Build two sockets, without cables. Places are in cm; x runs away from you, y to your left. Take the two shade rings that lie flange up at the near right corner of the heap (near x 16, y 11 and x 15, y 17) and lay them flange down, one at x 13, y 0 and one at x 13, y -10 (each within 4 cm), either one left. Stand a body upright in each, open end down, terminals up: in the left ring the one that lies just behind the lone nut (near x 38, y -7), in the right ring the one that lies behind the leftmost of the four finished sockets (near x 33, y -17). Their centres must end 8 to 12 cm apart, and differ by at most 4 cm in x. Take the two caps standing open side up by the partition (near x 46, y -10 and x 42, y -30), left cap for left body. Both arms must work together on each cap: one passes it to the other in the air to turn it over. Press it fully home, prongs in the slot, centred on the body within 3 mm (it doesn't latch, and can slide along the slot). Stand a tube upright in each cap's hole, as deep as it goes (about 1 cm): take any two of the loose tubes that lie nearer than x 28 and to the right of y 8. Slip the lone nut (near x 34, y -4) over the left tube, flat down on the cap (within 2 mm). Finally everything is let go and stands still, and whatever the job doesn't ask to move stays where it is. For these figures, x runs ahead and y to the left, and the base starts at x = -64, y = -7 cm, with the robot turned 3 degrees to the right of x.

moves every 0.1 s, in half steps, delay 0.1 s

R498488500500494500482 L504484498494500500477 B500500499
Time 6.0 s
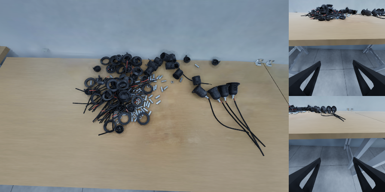C565 R603651199507535593600499493089e584640041 L482652210508536593600498492089e473640051 E500538

R500474500502490500481 L509470493488502503477
R498444500504480500489 L515444493478500504488
R496422500506470500500 L520424494472500504500
R492416503506466500500 L522432498468502503500e424524579
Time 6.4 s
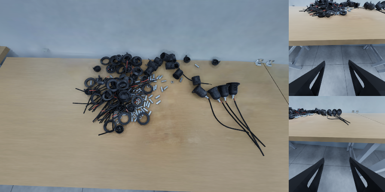C565 R600644199495534594600501505069e590640041 L482647208507549587600499493065e472642054 E500538

R486424503506464498500 L512454501466502505500e215484642
R492454505504478498500 L512482499470506504500e211472626
R504482504502494498500 L503496490471506508500e236464612
R488482503500486502500 L503492490459508509500e234452655
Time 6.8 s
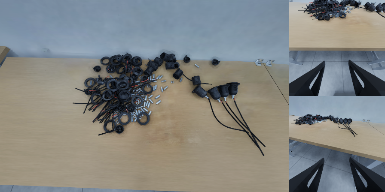C565 R598631199476530592597499525069e606639043 L484639209506555583600497495065e461644064 E500538

R472470502500470502500 L509490489445508511500e244422680
R470458506502462500500 L503492488443514509500e264394672
R493466509502480498500 L499496486447512512500e309386642
R504478506 L493506485447508518500e357390612
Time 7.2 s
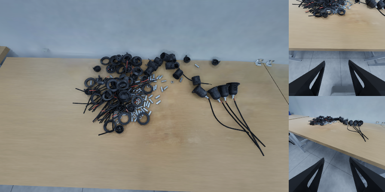C565 R591627199458530586590501544069e614635046 L487635210508564577600493495065e441638075 E500538

R490472503502486500500 L489518485451512512500e374386597
R488480499500484500500 L489516489463510511500e419402567
R504482504 L488506495477504512500e463420535
R513486507 L496494498485498509500
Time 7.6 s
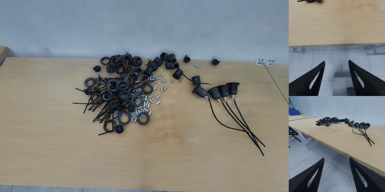C565 R588625199450529582585501552069e618624047 L486637209507580560600497492065e425623088 E500538

R492472505500488500500 L508488495484504497500
R490474503500486500500 L509488493486504499500
R502476506 L500484498490502505500
R513484507 L498482500493498509500
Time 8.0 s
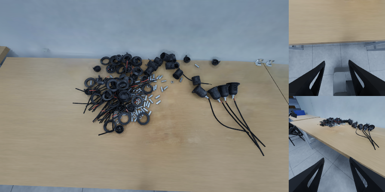C565 R586623199444529578581501558069e620615048 L487638208509585552599495491065e424614091 E500538

R494474504500488500500 L506486496486504499500
R490474503500486502500 L507488493486504497500
R503476508 L504484498490500501500
R513488509e494436504 L498490500491496509500e520444500
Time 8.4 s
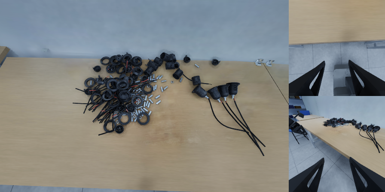C565 R584621199439528574577501564069e623604050 L487636208508588547600496491065e424604093 E500538

R492478505500486500500e514424523 L504492496482504502500e498420524
R488474503498486500500e510422523 L511486493482504500500e500418524
R505474510e499422516 L498478502487498507500e513424513
R499464512504488500500e508422529 L490478505484500505500e497414530
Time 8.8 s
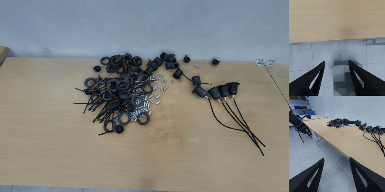C565 R582619199433529569572502569069e625596053 L487636208508592539599496490065e424595097 E500538

R492470505502486500500e504424528 L507486493482502502500e504418526
R503482508e496426520 L508482497488500503500e519426514
R515482511e485426511 L494478504491494511500e530434503
R493472507500486500500e501426530 L504486496482502502500e503416532
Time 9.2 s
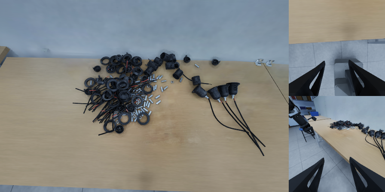C565 R581616200429528565567500574069e626587057 L486635209506594533600497491065e424585101 E500538

R488472505500486500500e499426530 L511486493482502502500e507418532
R499474510e490428525 L502478502487498507500e520426518
R499464512504488500500e501426536 L489474509484500505500e500412542
R491470507502486502500e497426534 L502484496482500504500e477394562
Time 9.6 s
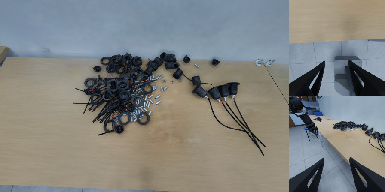C565 R578614199423527558561501579069e626578061 L487635208505597524600497491065e424575106 E500538

R499480510e494444525 L502482498486498505500e407342634
R511482511e493462509 L477476516495494512500e399336655
R491472507500486500500 L475482518483494511500e406320701
R472460506502470500500 L477492510469496511500e423314725
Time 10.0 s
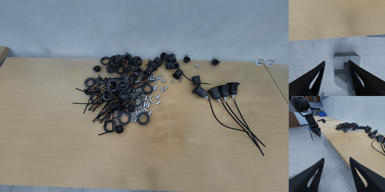C565 R578611200420527554556500583069e627571065 L491632207506598518599496490065e417560118 E500538

R473456512504468500500 L472498502465496511500e436320714
R488454521504474500500 L466496501463494513500e447326701
R495468516502484500500 L454496502467492513500e451336681
R497482512502492500500 L440494507473490514500e454344661
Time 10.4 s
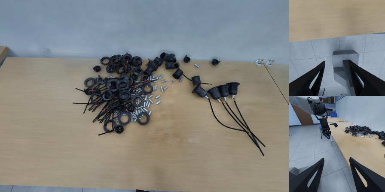C565 R571604200410526534536500593069e631570074 L497632206507599511599495486065e413551133 E500538

R501496506 L433492512477504514500e458350644
L435492512481520514500e463358630
R504498504 L437494509485562515500e468362619
R504496504 L441494509489602513500e473368611
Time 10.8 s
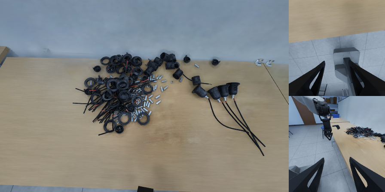C565 R570603200409526532533499594069e632569077 L497632207505600506598496482065e411542144 E500538

R504496504 L441492509493640515500e481344628
R504498504 L441490509495670514500e492326641
L440490503495696516500e497334631
L433490496496722520500e497354611
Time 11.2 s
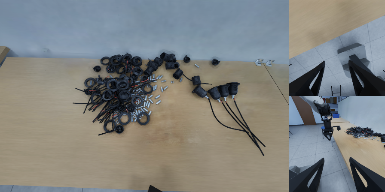C565 R570603200409526532533499594069e632569077 L499632209509599507588496452065e410533154 E500538

L425492488496746526500e498372593
L418492483497768532500e496392573
L412494477499786536500e494416551
L407498470502808542500e493432537
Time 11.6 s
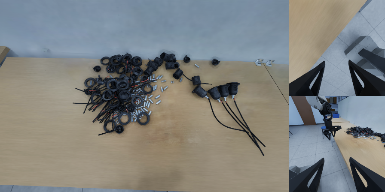C565 R570603200409526532533500594069e632569077 L500631212515598510558500418065e410524161 E500538

L404502462506828546500e492446527
L400506458510850549500e492456519
L396508455515854553500e491464513
L390510453519858555500e491472507
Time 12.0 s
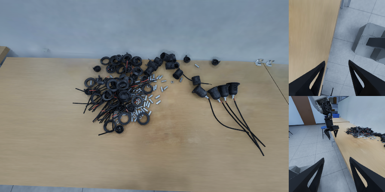C565 R570603200409526532533500594069e632569077 L503629214522597510515506401065e410520164 E500538

L387514451519830557500e490486497
L383516452519800559500e487498487
L384508454519770559500e484504481
L388500459519738557500e484508475
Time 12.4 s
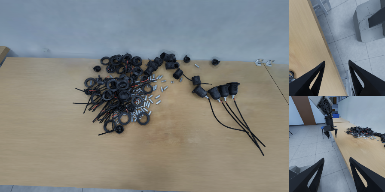C565 R570603200409526532533500594069e632569077 L504628213525597504455515412065e409519165 E500538

L403480464519712553500e482506473
L415466467518680549500e480506474
L432462476514638541500e480508472
L453456488511598529500e484510473
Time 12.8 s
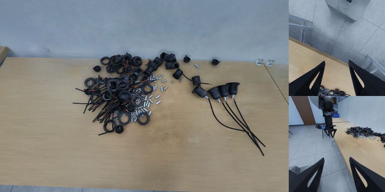C565 R570603200409526532533500594069e632569077 L498626209511599498405510471065e408520163 E500538

L477462492506558518500
L495478484501524506500
L498490482498512502500e494514480
L499486490498510502500e494518478
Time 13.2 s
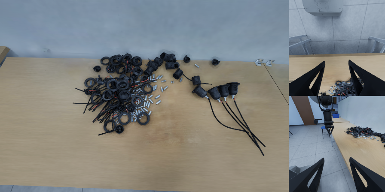C565 R570603200409526532533500594069e632569077 L495619209502600501400502508065e407520161 E500538

L497494488498506502500
L494502478496508502500
L497494488500508502500
L497490494500508502500
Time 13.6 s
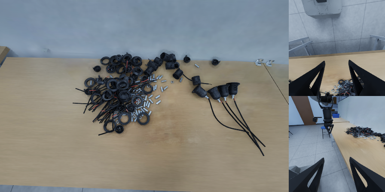C565 R570603200409526532533500594069e632569077 L496616209502600499401502514065e407523159 E500538

L495494492e497504490
L494498495e497506490
L494502497
L491508489
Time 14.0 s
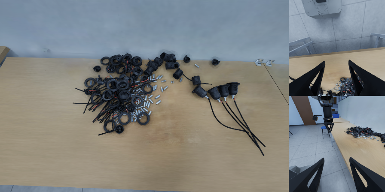C565 R570603200409526532533500594069e632569077 L497613210503600500401503517065e406523159 E500538

L491508489
L494502497
hold
hold
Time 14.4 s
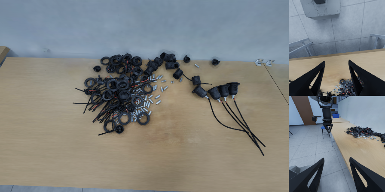C565 R570603200409526532533500594069e632569077 L496615208501600499402501517065e406523158 E500538

hold
B505501500
B510502500
B515502500
B518503500
B520504500
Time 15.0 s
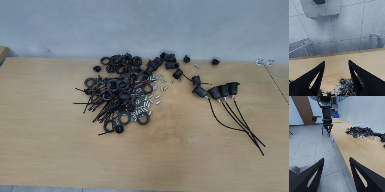C565 R570603201409526532533500594069e632569078 L496615209501600499402501517065e406523159 E500538

B520504500
B520504500
B520504500
B520504500
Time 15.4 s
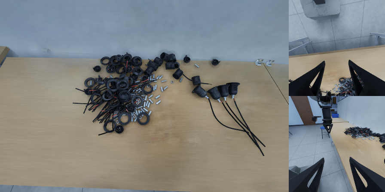C565 R570603206409526532533500594069e632569083 L496615214501600499402501517065e406523164 E500538

B520504500
B520504500
B520504500
B520504500
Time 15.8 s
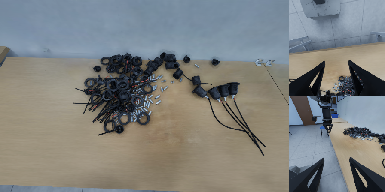C565 R570603212409526532533500594069e631569088 L495615219501600499402501517065e406523170 E500538

B520504500
B520504500
B520504500
B520504500
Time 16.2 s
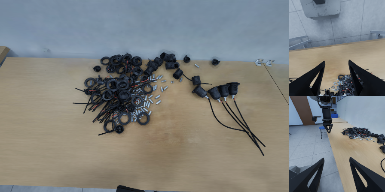C565 R569603217409526532533500594069e631569093 L495615224501600499402501517065e405523175 E500538

B520504500
B520504500
B520504500
B520504500
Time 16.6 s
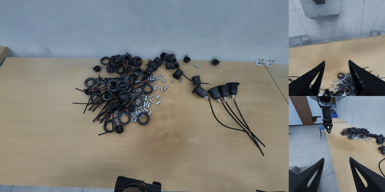C565 R569603222409526532533500594069e631569098 L495615229501600499402501517065e405523180 E500538

B520504500
B520504500
B520504500
B520504500
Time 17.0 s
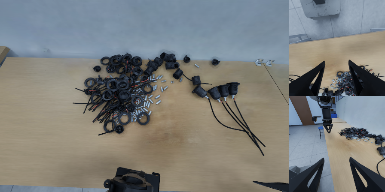C565 R569603227409526532533500594069e630569103 L494615234501600499402501517065e405523185 E500538

B520504500
B520504500
B520504500
B520504500
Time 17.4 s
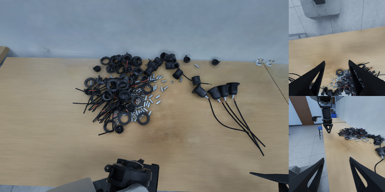C565 R568603232409526532533500594069e630569108 L494615240501600499402501517065e404523190 E500538

B520504500
B520504500
B520504500
B520504500
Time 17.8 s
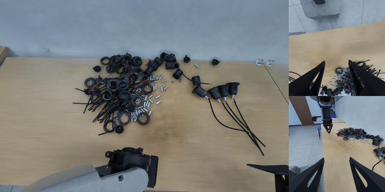C565 R568603237409526532533500594069e630569113 L494615245501600499402501517065e404523195 E500538

B520504500
B520504500
B520504500
B520504500
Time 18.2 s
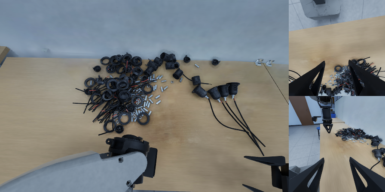C565 R568603242409526532533500594069e629569118 L493615250501600499402501517065e403523200 E500538

B520504500
B520504500
B520503500
B520503500
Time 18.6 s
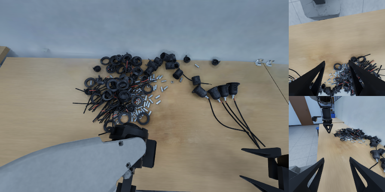C565 R567603247409526532533500594069e629569123 L493615255501600499402501517065e403523205 E500538

B520504500
B520504500
B520504500
B520504500
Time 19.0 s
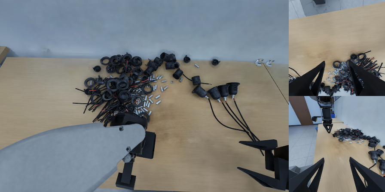C565 R567603251409526532533500594069e629569128 L493615259501600499402501517065e403523209 E500538

B520504500
B520504500
B520504500
B520504500
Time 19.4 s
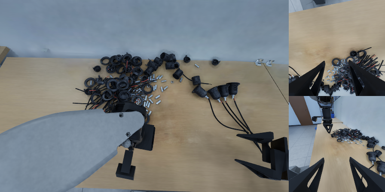C565 R567603257409526532533500594069e628569133 L492615265501600499402501517065e403523215 E500538

B520504500
B520504500
B520504500
B520504500
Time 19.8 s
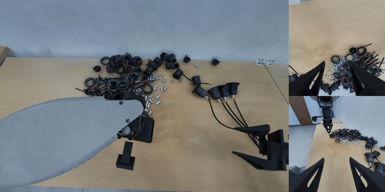C565 R566603262409526532533500594069e628569139 L492615270501600499402501517065e402523220 E500538

B520504500
B520504500
B520504500
B520504500
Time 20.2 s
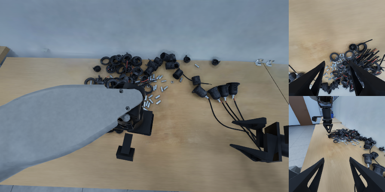C565 R566603267409526532533500594069e628569144 L492615275501600499402501517065e402523225 E500538

B520504500
B520504500
B520504500
B520504500
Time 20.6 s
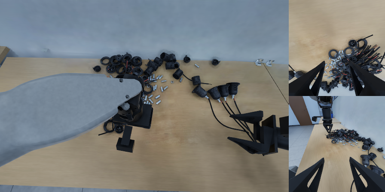C565 R566603272409526532533500594069e627569149 L491615280501600499402501517065e402523230 E500538

B520504500
B520504500
B520504500
B520504500
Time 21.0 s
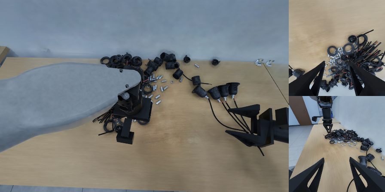C565 R565603277409526532533500594069e627569154 L491615285501600499402501517065e401523235 E500538

B520504500
B520504500
B520504500
B520504500
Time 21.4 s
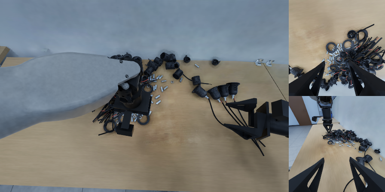C565 R565603282409526532533500594069e627569159 L491615290501600499402501517065e401523240 E500538

B520504500
B520504500
B520504500
B520504500
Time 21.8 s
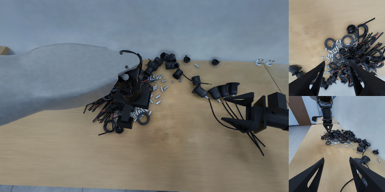C565 R565603287409526532533500594069e626569163 L490615294501600499402501517065e401523245 E500538

B520504500
B520504500
B520504500
B515503500
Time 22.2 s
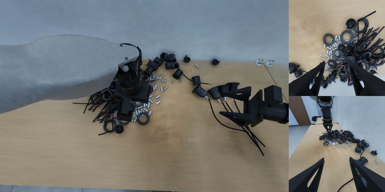C565 R564603292409526532533500594069e626569168 L490615300501600499402501517065e400523250 E500538

B510502500
B506501500
hold
hold
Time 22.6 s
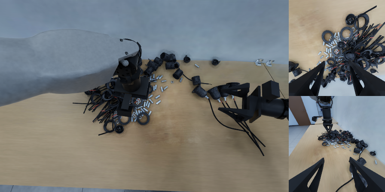C565 R564603295409526532533500594069e626569171 L490615303501600499402501517065e400523253 E500539

hold
hold
E500622
E500622
E500580
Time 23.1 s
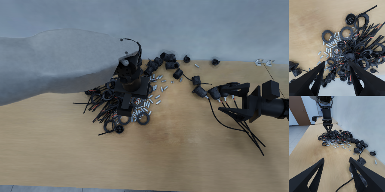C565 R564603295409526532533500594069e626569172 L490615303501600499402501517065e400523253 E500546

E500518
hold
hold
L505510490500494500500
L510520479502490500500
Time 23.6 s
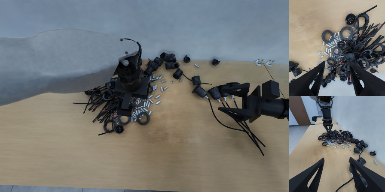C565 R564603295409526532533500594069e626569172 L490615303501600499401501517065e400524253 E500562

L521538462500486500500
L526546452498484500500
L528546451498484500500
L521530466498490500500e513530485
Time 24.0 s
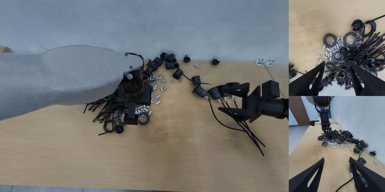C565 R564603295409526532533500594069e626569172 L492622297501600501400500506065e401527251 E500562

L516522477e511526485
L516522481500496498500
L516524479
L513518483500496500500
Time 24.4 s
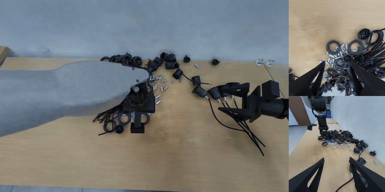C565 R564603295409526532533500594069e626569172 L495626292500600500400500502065e403532249 E500562

L513514485
L509508491
L507508493
L507510493
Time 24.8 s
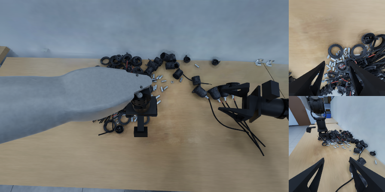C565 R564603295409526532533500594069e626569172 L497629290500600500400500500065e405534248 E500562

L509512491
L509510489
L507506491
L506504496
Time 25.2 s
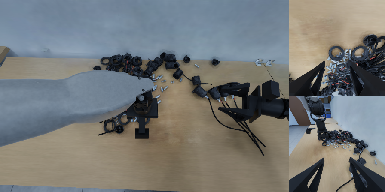C565 R564603295409526532533500594069e626569172 L498631289500600500400500500065e405535248 E500562

L506502497
L506502497
L504502498
hold
